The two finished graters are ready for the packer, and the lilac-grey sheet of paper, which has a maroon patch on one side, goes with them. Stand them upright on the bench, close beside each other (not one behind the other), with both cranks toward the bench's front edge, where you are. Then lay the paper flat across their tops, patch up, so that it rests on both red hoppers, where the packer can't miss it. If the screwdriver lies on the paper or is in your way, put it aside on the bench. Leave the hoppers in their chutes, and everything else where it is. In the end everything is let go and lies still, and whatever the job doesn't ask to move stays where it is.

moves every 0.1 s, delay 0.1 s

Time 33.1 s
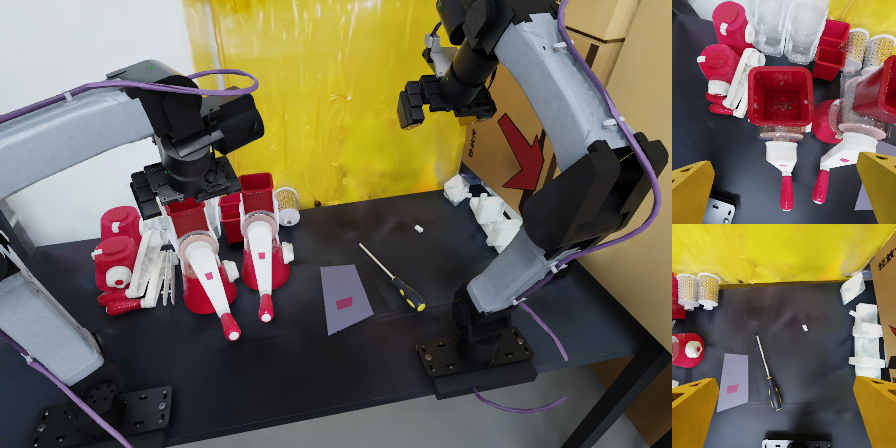C540 R544579419484585551597503526092 L442602384472586543584500554093

L499503502
L497505503499502499500
L493512508499504499500
L490518511500506499500
L489519514501507498500
L492517515502507496500
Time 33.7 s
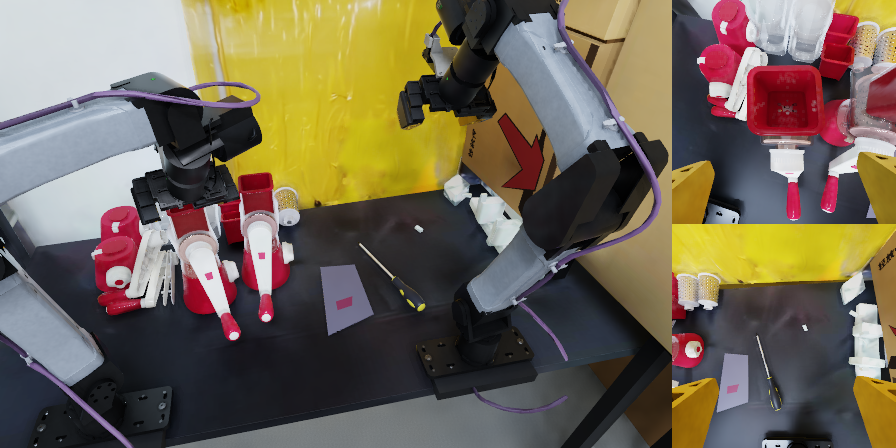C540 R544579419484585551597503526092 L439607385470586541585504553093

L496516517503506495500
L498518518502505495500
L499519519502505496500
L499519519503504495500
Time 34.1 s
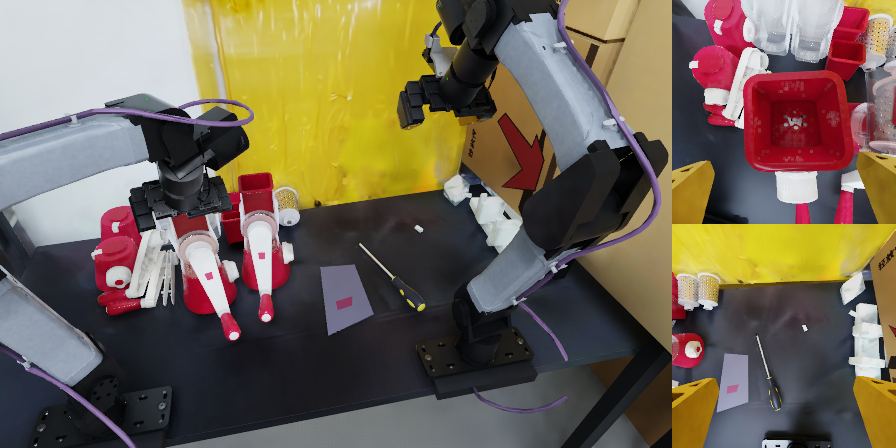C540 R544579419484585551597503526092 L436614389471586541586505550093

L498518519503504495500
L498517519504503495500
L500512517504503495500
L502507514504503495500
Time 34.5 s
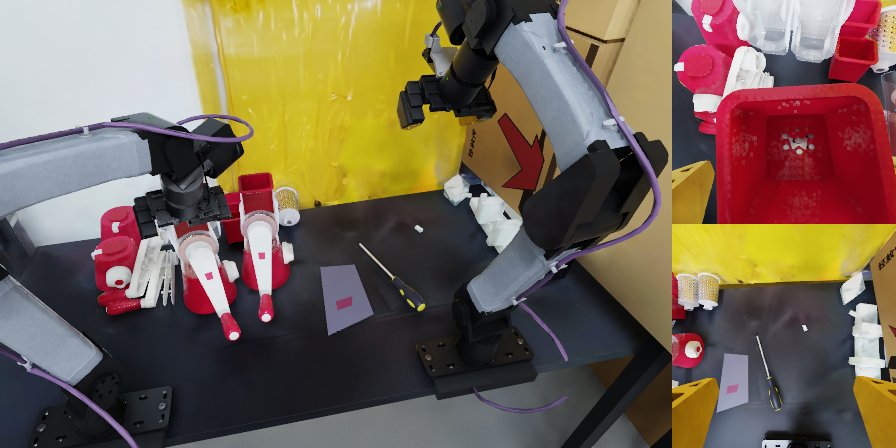C540 R544579419484585551597503526092 L433622393471587541587505550093

L503502511504503495500
L503500508503502496500
L503499505502502497500
L502499504502502497500
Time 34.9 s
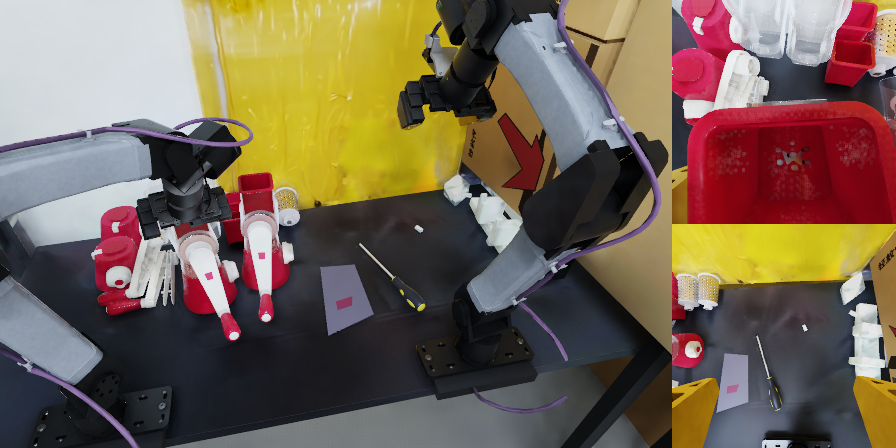C540 R544579419484585551597503526092 L433623395473586543587503549093

L502499503502502497500
L502499503502502497500
L501498502502501497500
L501497502
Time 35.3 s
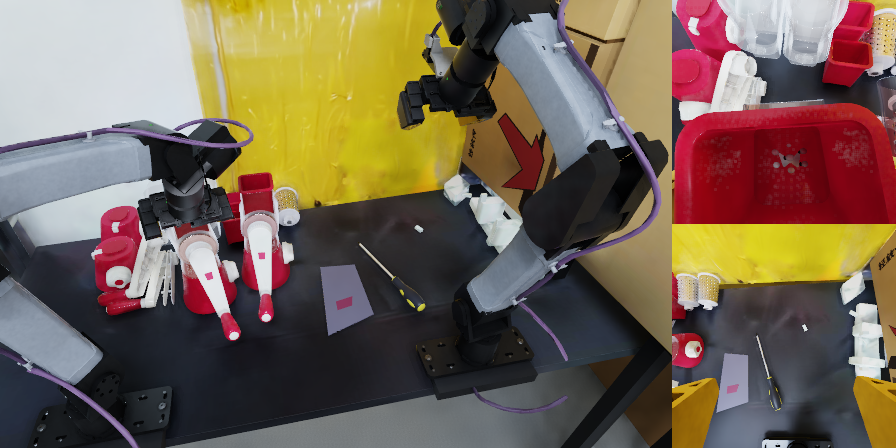C540 R544579419484585551597503526092 L434624396474586543588502548093

L501497501
hold
hold
L499501499499500500460
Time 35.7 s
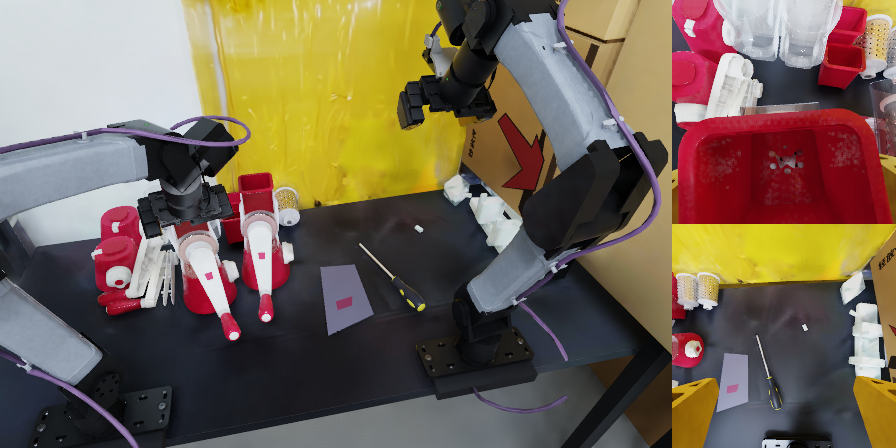C540 R544579419484585551597503526092 L434623396476586545588500547093

L499500499499500500460
L499500499500500500460
L499500499500500500460
L499500499500500500460
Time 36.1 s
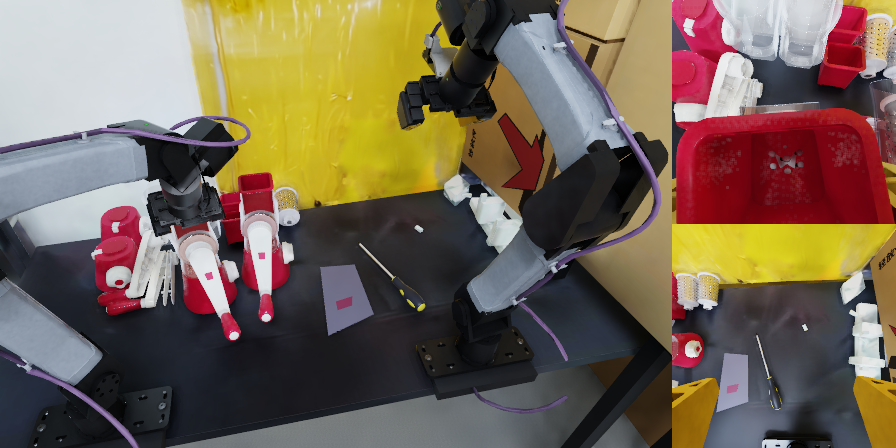C540 R544579419484585551597503526092 L434623396476586545588500547064

L500500500500500501460
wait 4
L499495500
L499491500
L499482500
L500472500
L500469501
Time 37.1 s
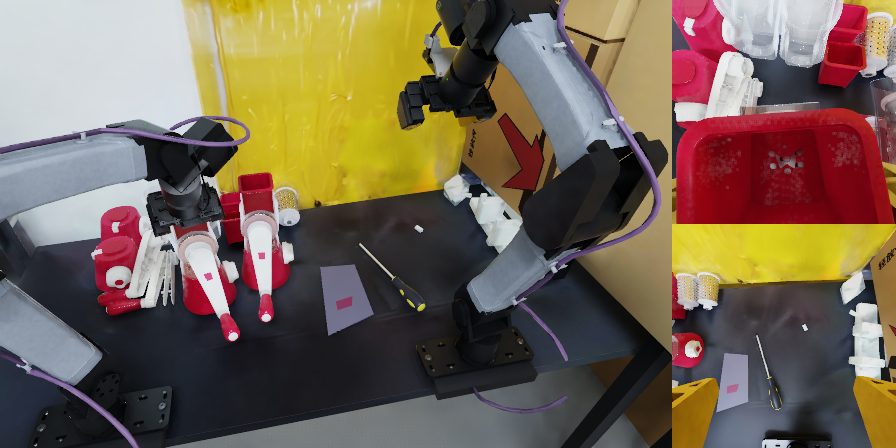C540 R544579419484585551597503526092 L434623395476587543588501547064

L501469506
L502477507504499499490
L502483507503499500490
L502486507503499500490
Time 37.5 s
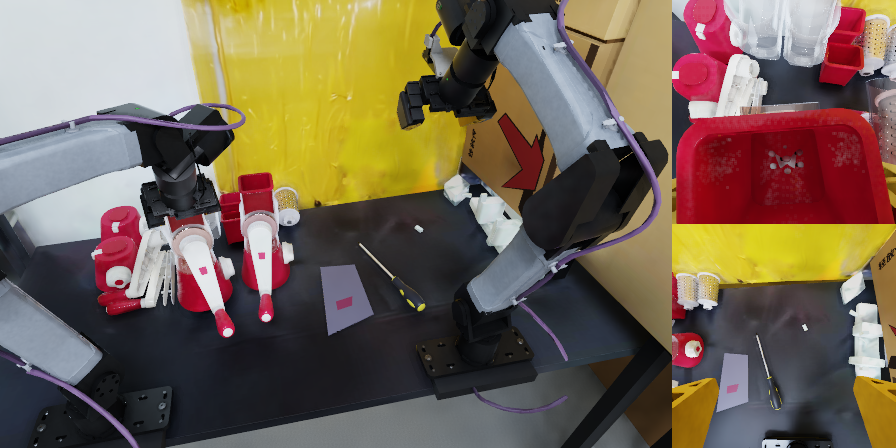C540 R544579419484585551597503526092 L433618394476588542588502547064

L502486508504499500490
L503485509505499499490
L503484509505499499490
L503486509505499499490
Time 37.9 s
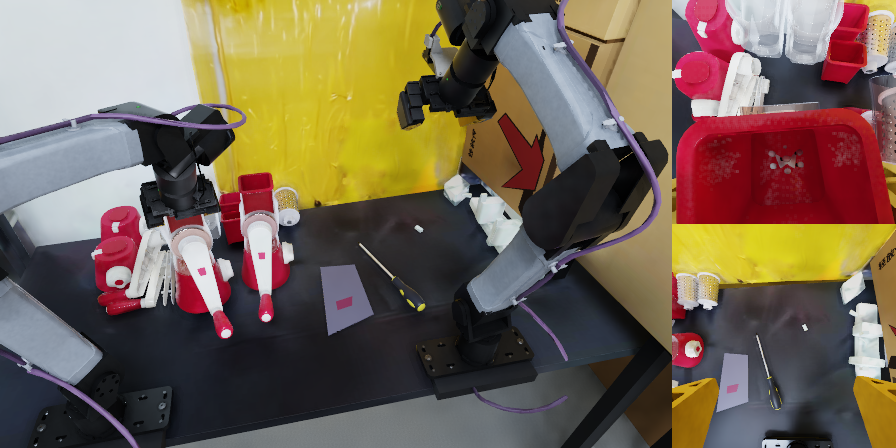C540 R544579419484585551597503526092 L433617394476588541588502547064

L501491506503499500490
L499496503
L498499502
L498499501
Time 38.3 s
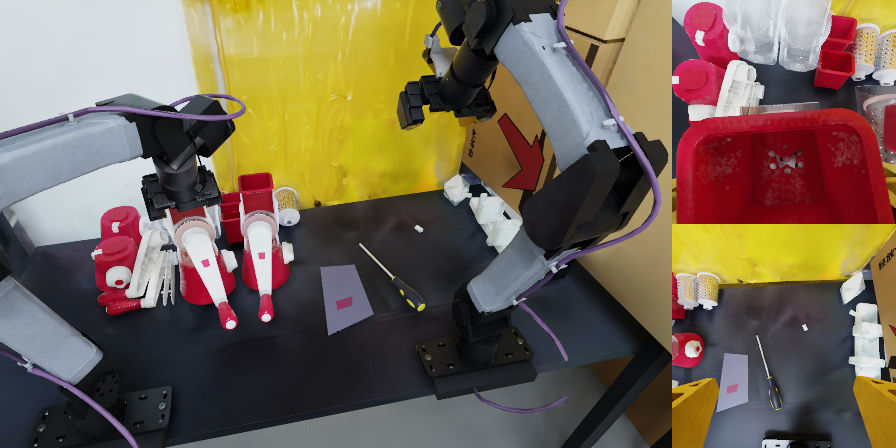C540 R544579419484585551597503526092 L434615396477587543588500547064

L498498501
L498498504501502500490
L499499507501505500490
L500500515501512500490
